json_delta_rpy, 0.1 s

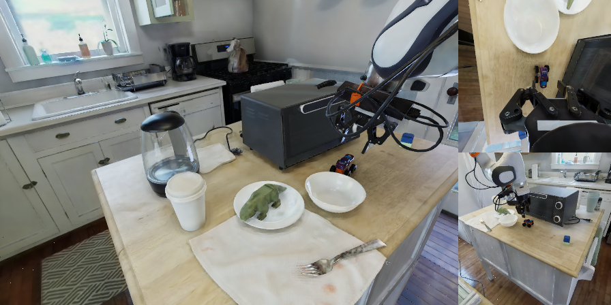R 553 -138 99, 21 2 -98, 97 10 21, 61. Camera 297 468 413, 71 -52 -47, -62 -78 -8

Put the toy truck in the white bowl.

{"arm": {"position": {"x": 3.2, "y": -0.6, "z": -8.8}, "grip": 0.68}}
